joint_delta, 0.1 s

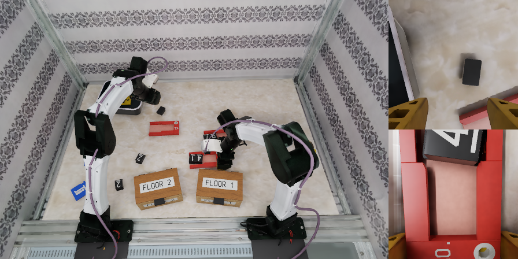R joints 25 104 60 -39 -19 -67, 279 -119 16, -2 34 -94, 100 6 0, 70. L joints -14 130 121 -55 3 7, 529 172 114, 40 -13 -90, -35 -94 -2, 48. Camera -167 -41 893, 56 2 -83, -1 -100 -3

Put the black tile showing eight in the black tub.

R500500500500500500491 L486492463511518531501
